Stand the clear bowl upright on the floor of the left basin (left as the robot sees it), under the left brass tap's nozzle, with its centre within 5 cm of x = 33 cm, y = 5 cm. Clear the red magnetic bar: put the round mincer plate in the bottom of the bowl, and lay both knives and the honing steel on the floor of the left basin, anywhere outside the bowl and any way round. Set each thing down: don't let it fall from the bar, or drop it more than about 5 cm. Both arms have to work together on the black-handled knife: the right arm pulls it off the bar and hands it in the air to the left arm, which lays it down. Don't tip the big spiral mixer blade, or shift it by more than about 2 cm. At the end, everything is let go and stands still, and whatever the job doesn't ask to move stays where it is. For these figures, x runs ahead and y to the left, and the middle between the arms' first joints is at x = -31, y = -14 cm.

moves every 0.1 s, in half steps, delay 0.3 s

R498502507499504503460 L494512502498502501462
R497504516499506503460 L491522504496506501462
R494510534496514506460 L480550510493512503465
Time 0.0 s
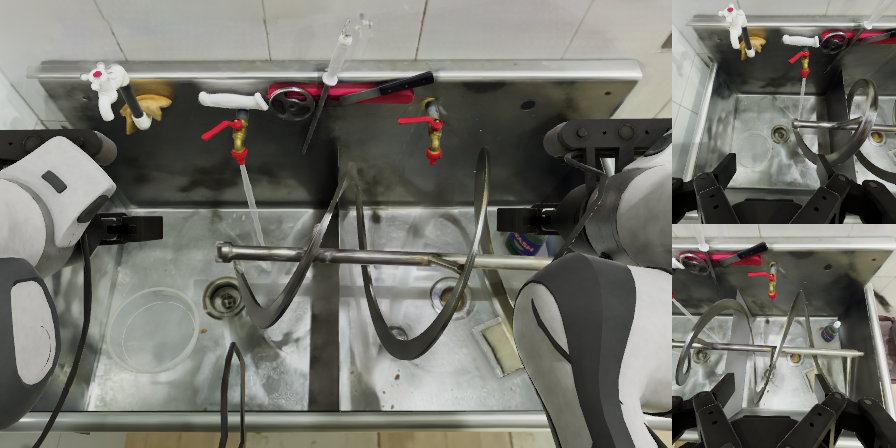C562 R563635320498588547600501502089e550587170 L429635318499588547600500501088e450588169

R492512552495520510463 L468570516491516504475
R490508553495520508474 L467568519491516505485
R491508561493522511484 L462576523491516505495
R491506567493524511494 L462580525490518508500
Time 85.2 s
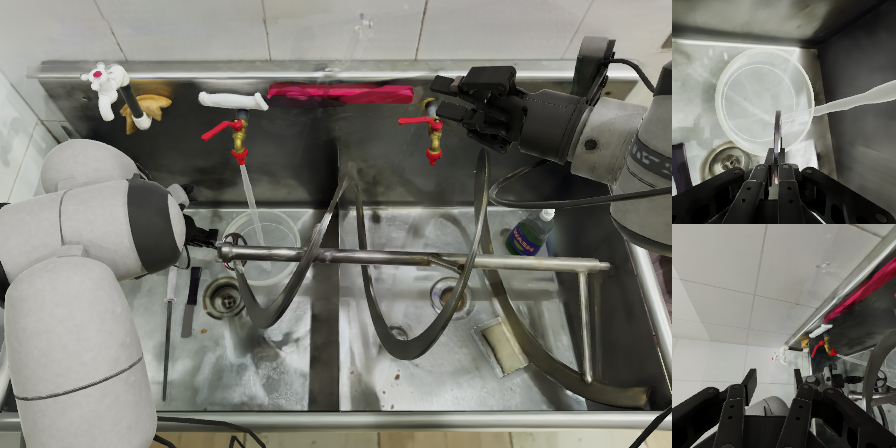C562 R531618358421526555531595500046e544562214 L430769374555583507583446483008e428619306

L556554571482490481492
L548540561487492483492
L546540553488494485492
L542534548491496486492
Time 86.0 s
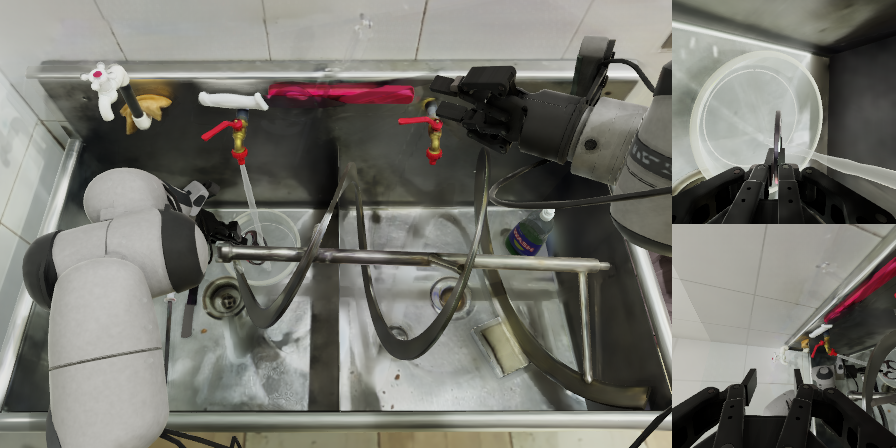C562 R531618358421526555531595500046e544562214 L439786384562579501579438497008e428643309

L529504526496500489492
L528502524498500488492
L526502522498500490492
L525500521498500490492
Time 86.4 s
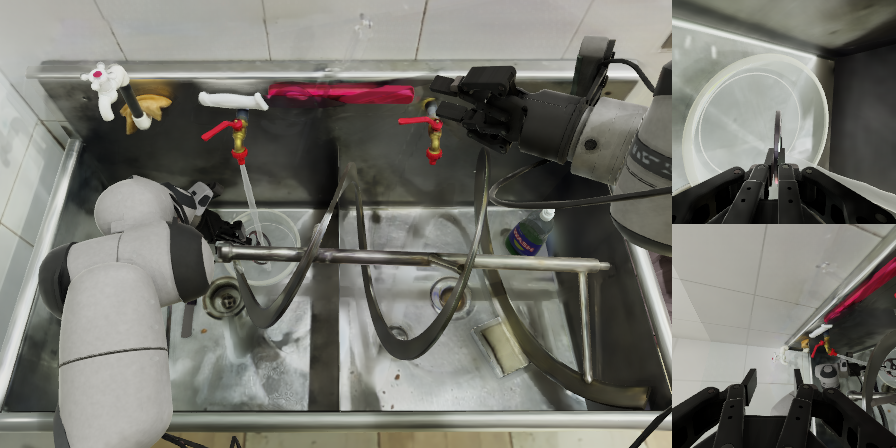C562 R531618358421526555531595500046e544562214 L441790386563578501578437500008e428651309

L527498520498500488492
L527498520498500488492
L525492521498500488492
L522488519498500490492
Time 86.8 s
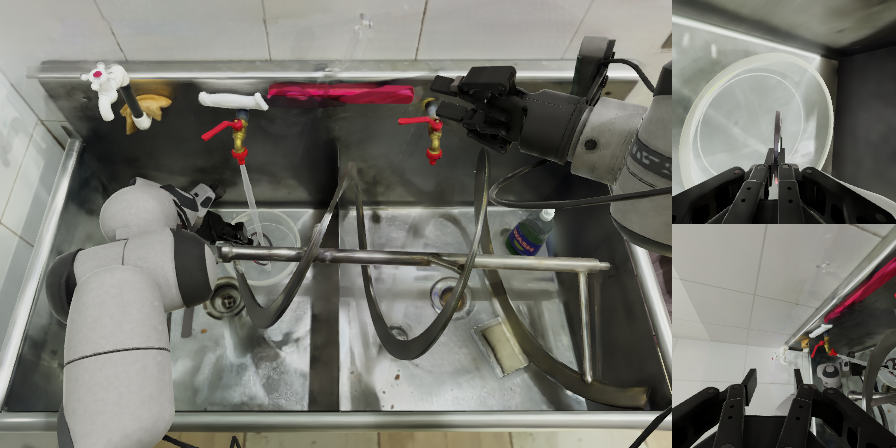C562 R531618358421526555531595500046e544562214 L441794387563577501577437500008e429656308

L522488518498500490492
L521488516499500492492
L521488516499500492492
L520488514499500492492
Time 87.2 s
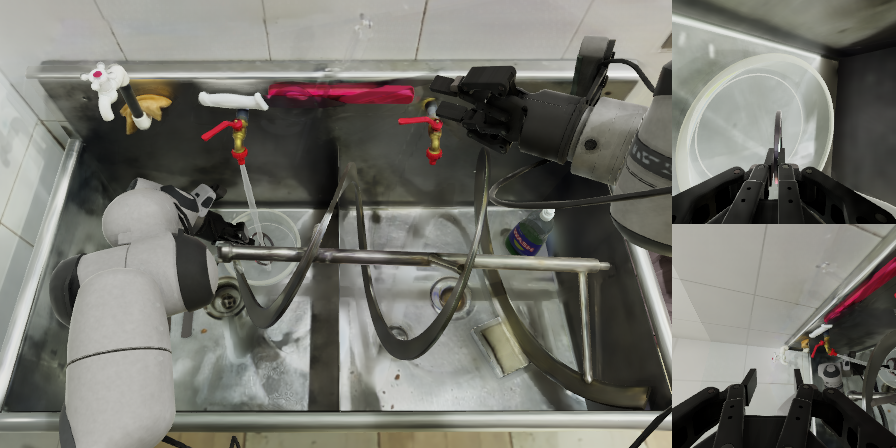C562 R531618358421526555531595500046e544562214 L442794387564577500577436500008e428658308

L518488515499500492492
L513488512500500494492
L506490511
L500492506
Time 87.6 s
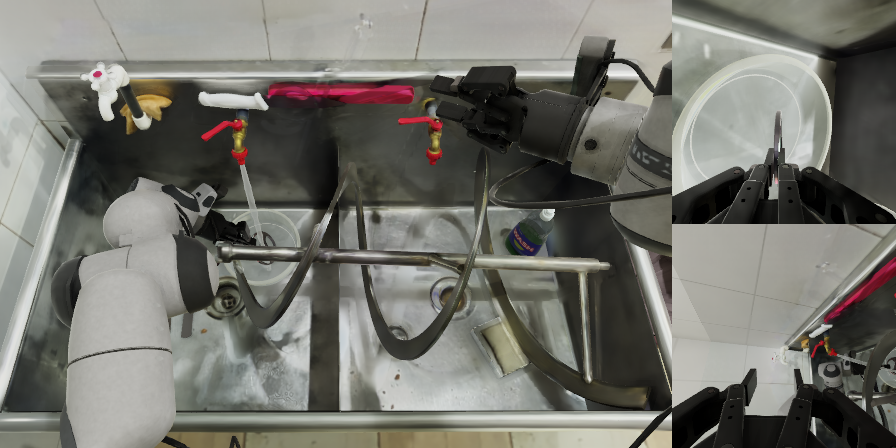C562 R531618358421526555531595500046e544562214 L443794388565576500576435500008e429659308

L499494503
hold
hold
hold
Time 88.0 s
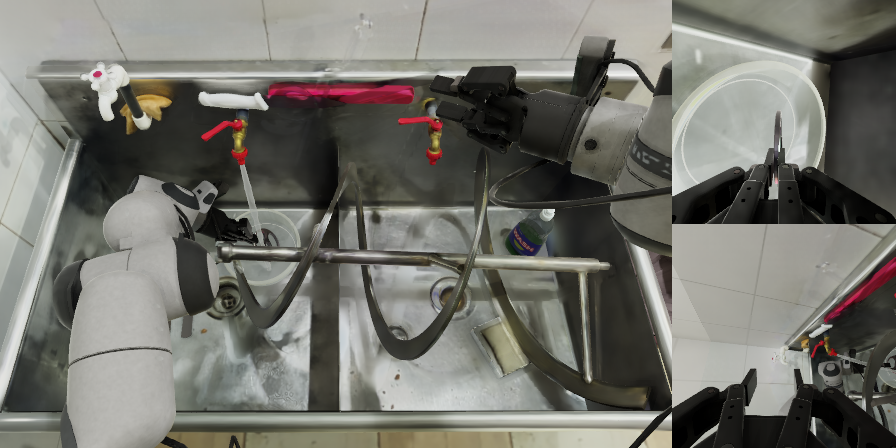C562 R531618358421526555531595500046e544562214 L444793390567574500574433500008e428660307

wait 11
L500498500500500500524
L500498500500500500524
L500498500500500500523
L499500498500500500514
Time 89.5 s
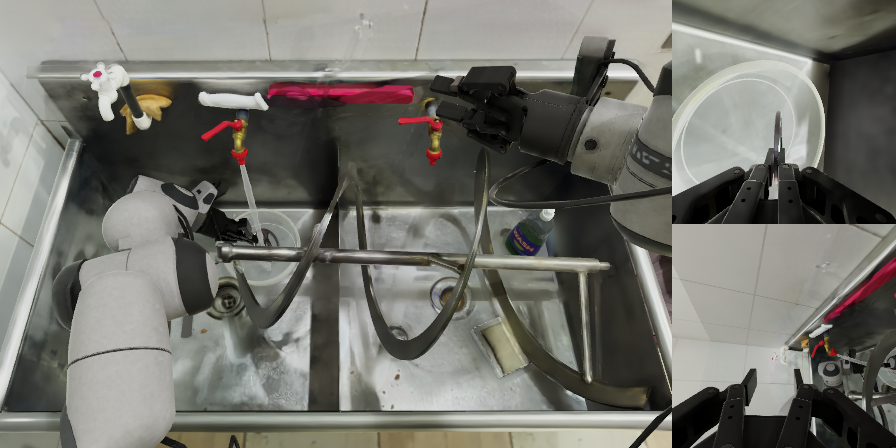C562 R531618358421526555531595500046e544562214 L445793389567574500574433501008e428660307

hold
hold
hold
hold
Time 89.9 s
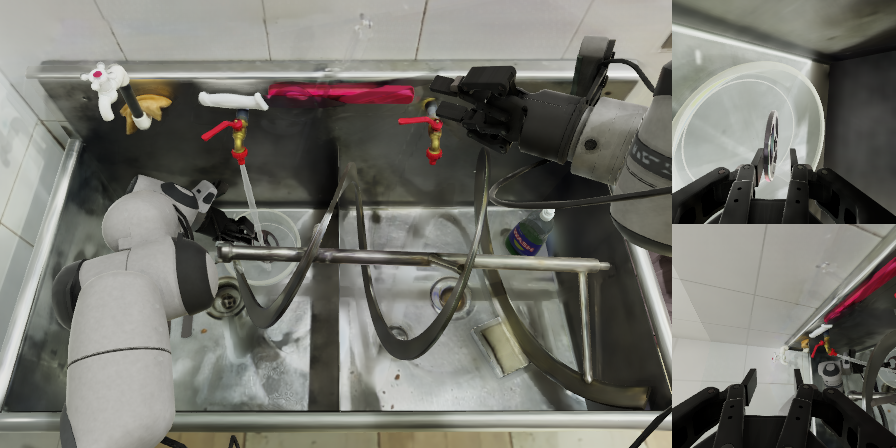C562 R531618358421526555531595500046e544562214 L445793390567574500574433500031e428660307

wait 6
L494492502
L488484502
L475462501
L461444500
L450418491501498504500
L445400480500496506500
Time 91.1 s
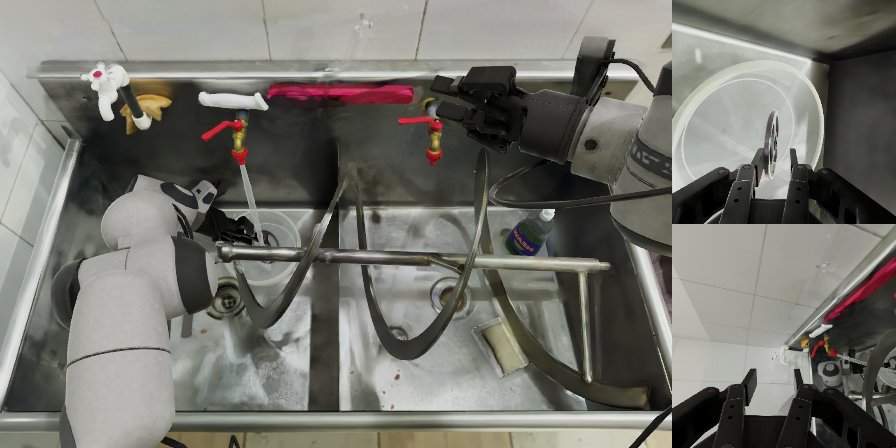C562 R531618358421526555531595500046e544562214 L444792389567574500574433501031e428659307

L449382459500488511500
L453370443500482517500
L460362427500474523500
L468356414500468528500
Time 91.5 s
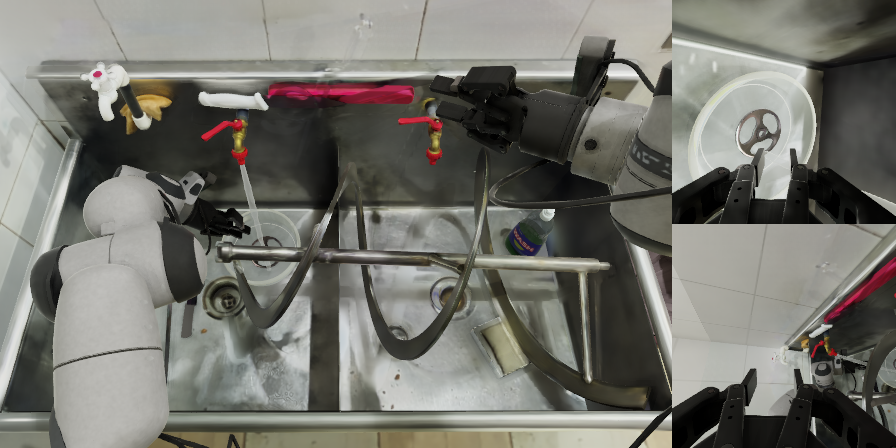C562 R531618358421526555531595500046e544562214 L436780390566575502575434503031e426644308

L474354401499466530500
L477358387497464533500
L483358393496462529500
L487352413495458527500
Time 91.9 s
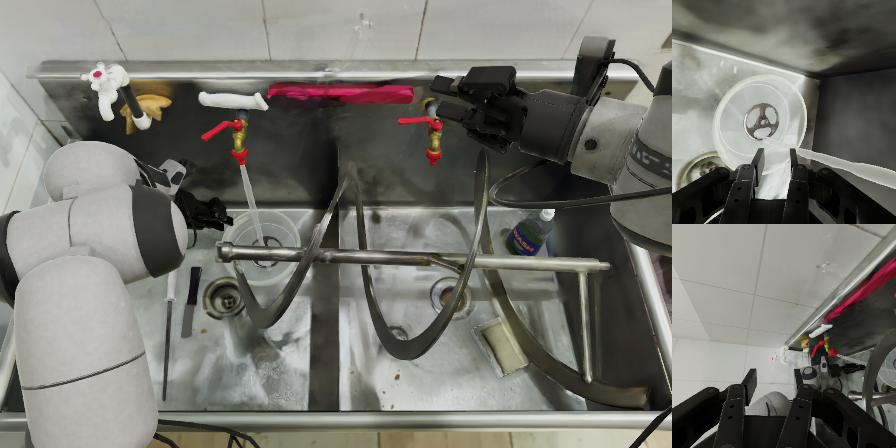C562 R531618358421526555531595500046e544562214 L430762386558581509580442511031e427621306

L500344444495454521500
L512340470496450517500
L526338490496450512500
L533340503495448510500
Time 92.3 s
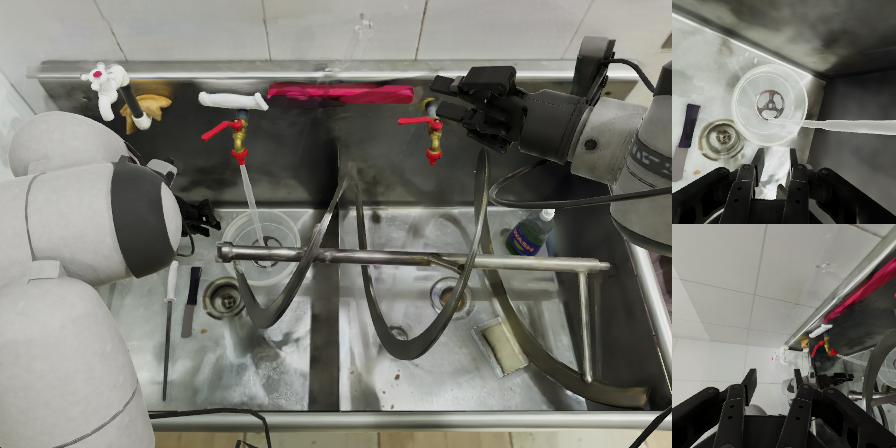C562 R531618358421526555531595500046e544562214 L428743373544588515585453525031e435595295

L533340509493450509500
L530342512493450509500
L528342517495448508500
L527344522495448508500
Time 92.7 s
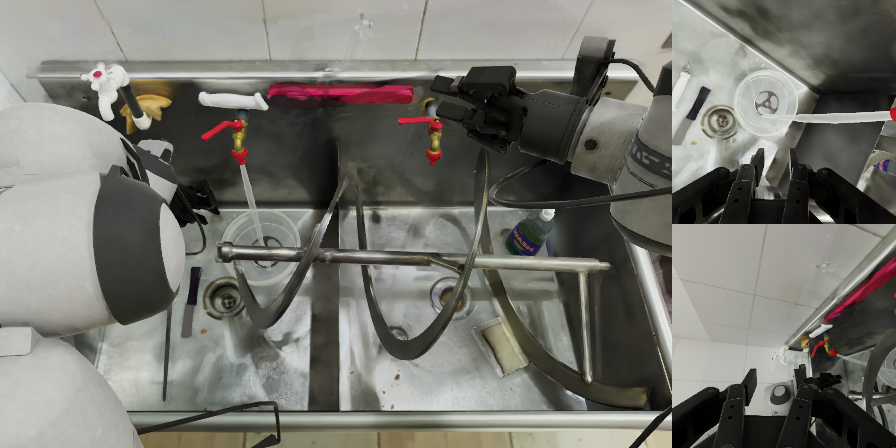C562 R531618358421526555531595500046e544562214 L433720371536591522579458546031e442578280

L531356537498446507500
L532366552500444506500
L534384575502442506500
L532398592504440505500
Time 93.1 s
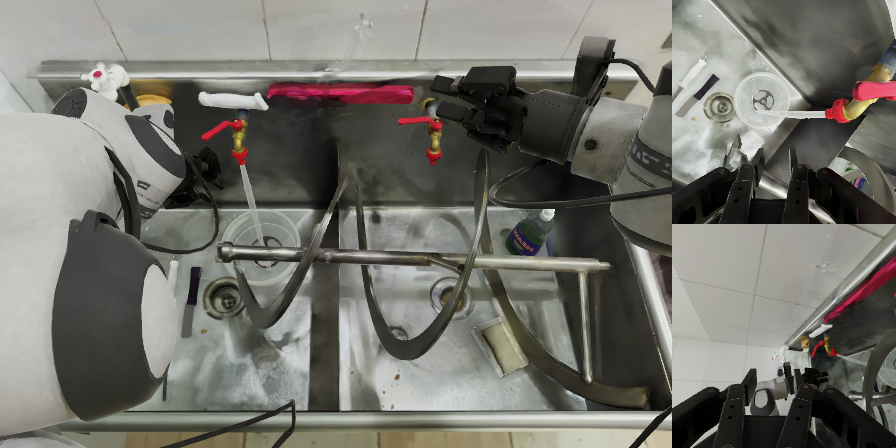C562 R531618358421526555531595500046e544562214 L439698372527593524567464565031e446568265

L533406611507440506500
L534412624507440506500
L529426630507442506500
L524444632505446507500
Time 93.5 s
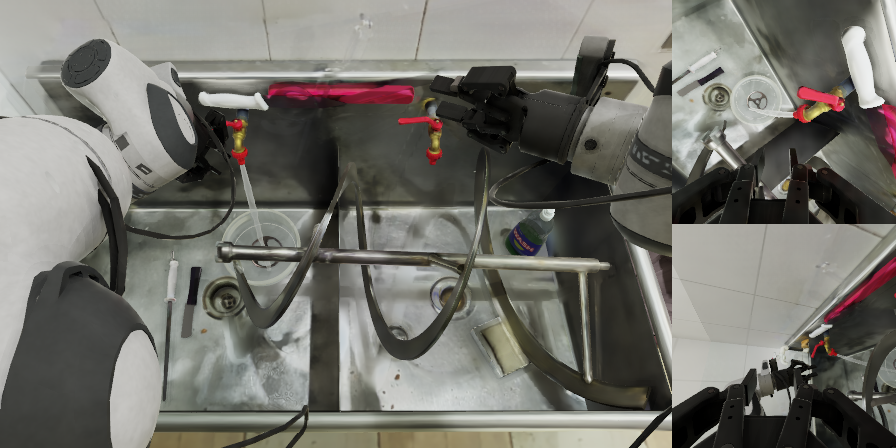C562 R531618358421526555531595500046e544562214 L446681378519594528548466581031e447565256

L515466614502458506500
L507498615500464504500
L504518620499464503500
L501526617497468503500
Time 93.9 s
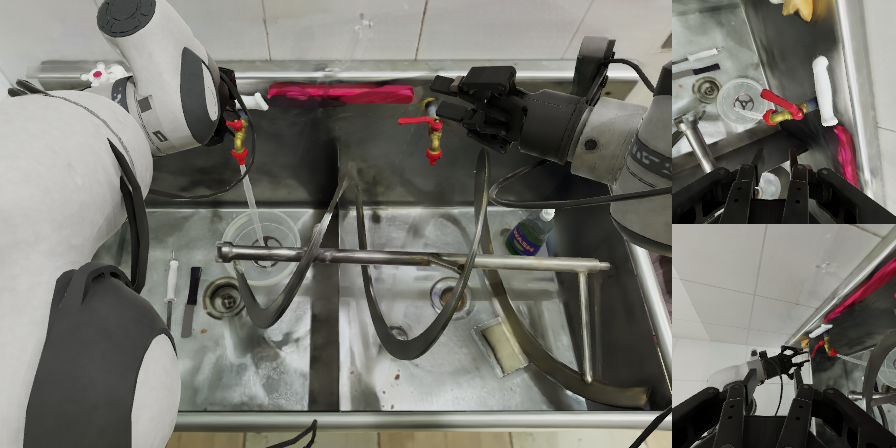C562 R531618358421526555531595500046e544562214 L452670392509594534524465591031e450566260

L502538619498472505500
L502544614500478504500
L502544608499480503500
L503538593499484503500
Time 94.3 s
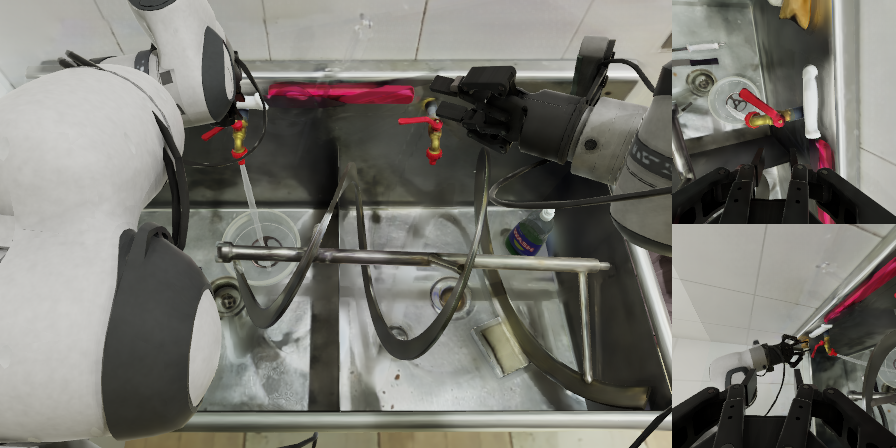C562 R531618358421526555531595500046e544562214 L453672401505594533511466594031e453570267

L504530584500488500500
L503524576502490499500
L503520570502492499500
L502518563502494499500
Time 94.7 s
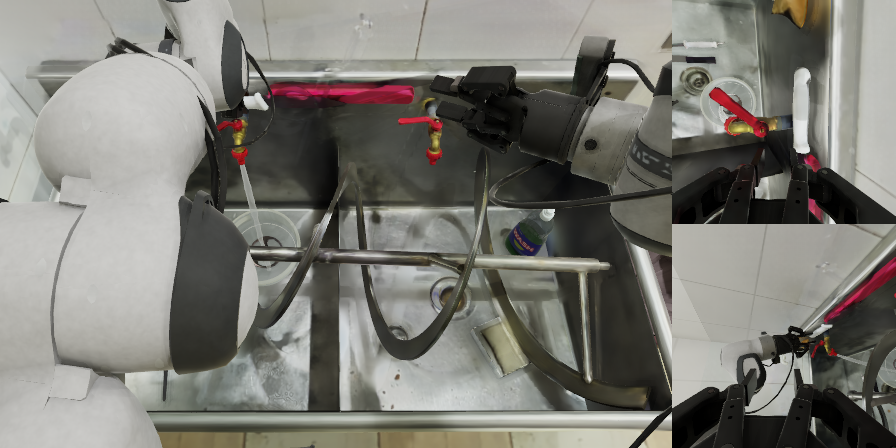C562 R531618358421526555531595500046e544562214 L453679411501595531504469595031e457577278

L505516558503494497500
L505514554503494497500
L506514551503494497500
L506514551
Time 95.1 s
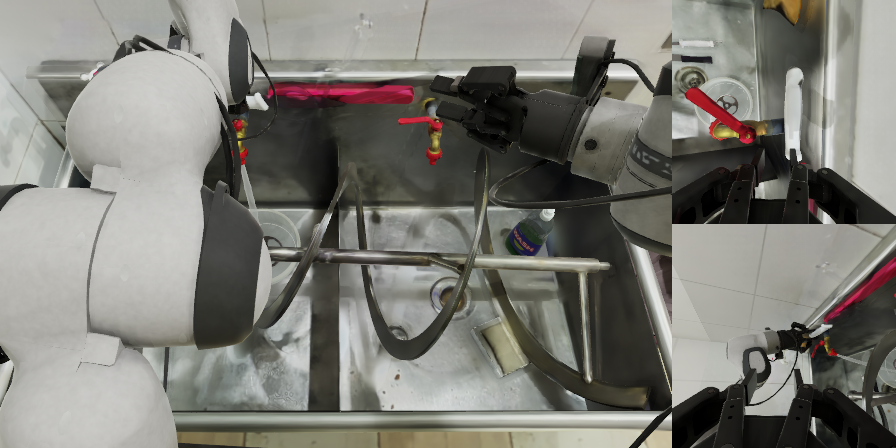C562 R531618358421526555531595500046e544562214 L453682414500595531503469595031e458580282

L507512548
L508508544
L510504539
L510502537
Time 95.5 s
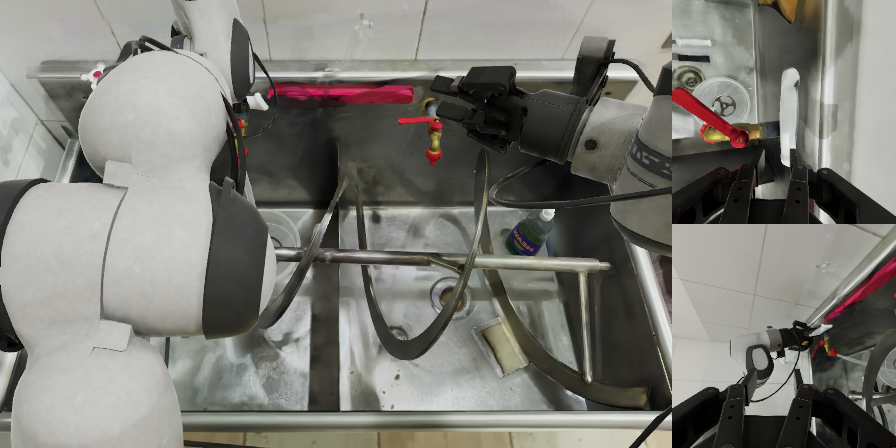C562 R531618358421526555531595500046e544562214 L452684417499595531502469595031e459582284

L511500534
L510500533
L509496529
L506492521
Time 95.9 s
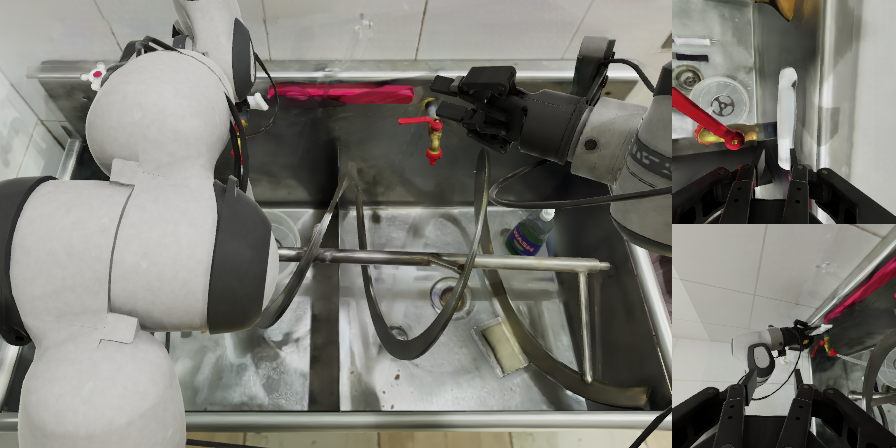C562 R531618358421526555531595500046e544562214 L453685418500595531501469595031e459584286

L502490512
L501492504
L499494498
L500498494
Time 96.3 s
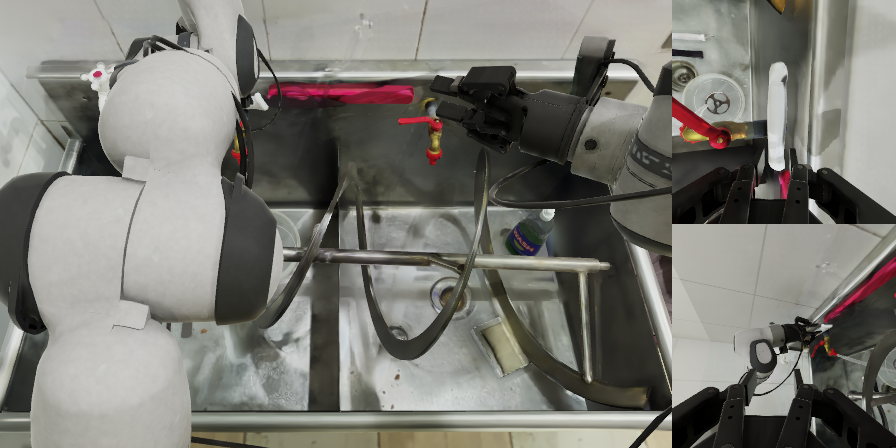C562 R531618358421526555531595500046e544562214 L454686422500595532500468595031e460586288

L500500494
L500500494
L500500494
L500500494
L500500494
L500500494
L500498494
L500498494
L500496496
L500496496
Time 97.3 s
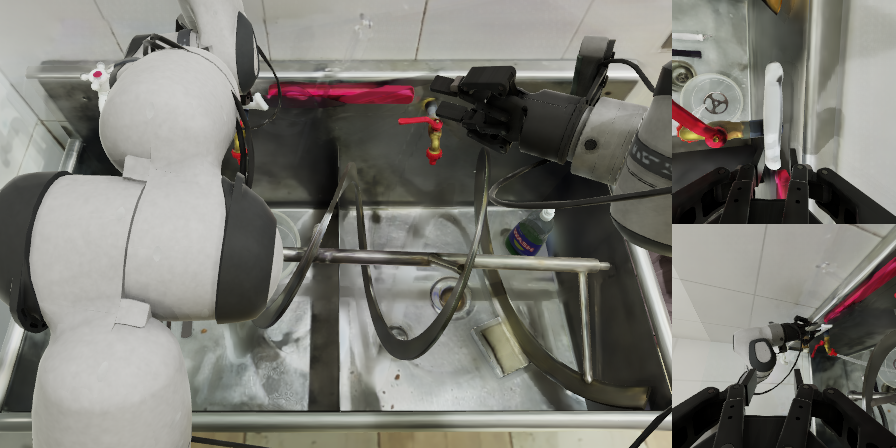C562 R531618358421526555531595500046e544562214 L454685423500595532500468595031e460586288

L501496497
L501496497
hold
hold
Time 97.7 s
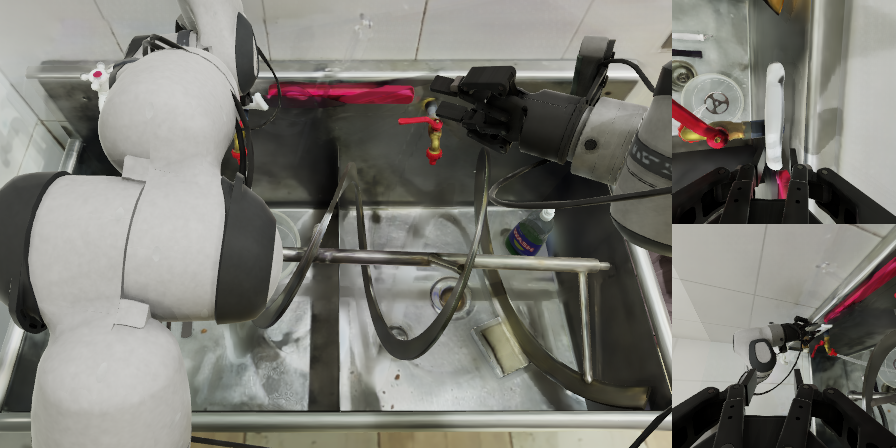C562 R531618358421526555531595500046e544562214 L453685422500595532499468595031e460586288

hold
hold
hold
L500504504
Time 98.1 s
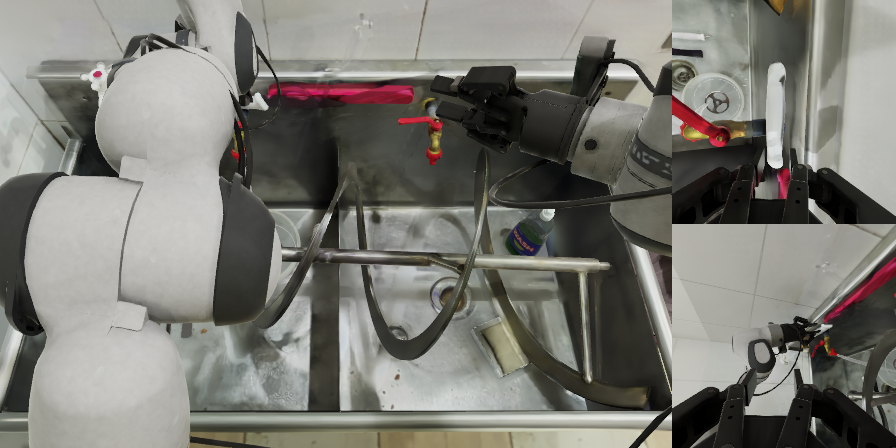C562 R531618358421526555531595500046e544562214 L454685422500595532499468595031e459586288

L498506507
L496514512
L496524517
L494534517
L494542519
L493540522
L493536522
L495532521
L494530519
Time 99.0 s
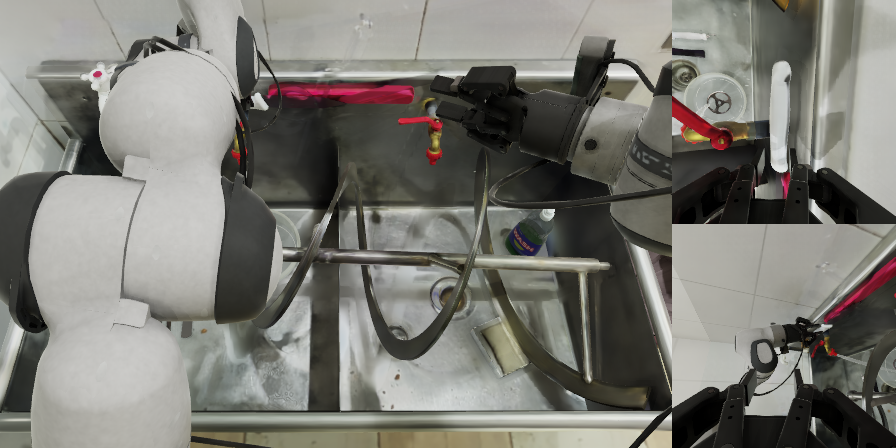C562 R531618358421526555531595500046e544562214 L454688421500595531499469595031e460587289

L496530517
L495530515
L496530512
L495528510
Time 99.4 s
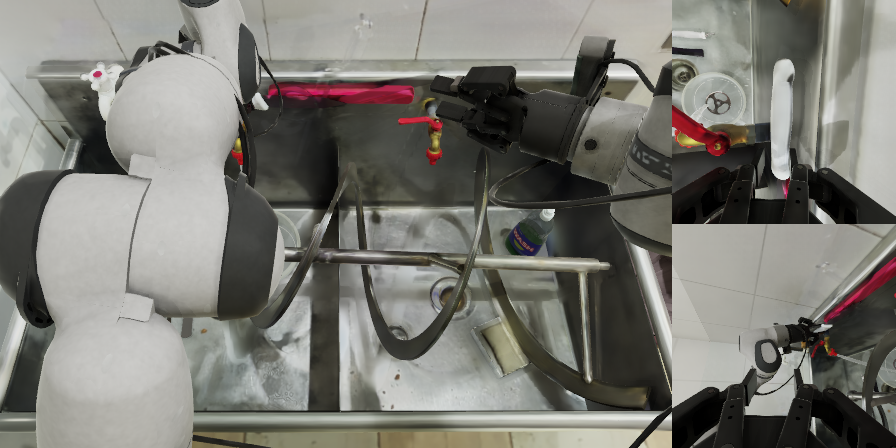C562 R531618358421526555531595500046e544562214 L453690422500595531499469595031e460588290

L495526510
L495524510
L495522510
L495522510
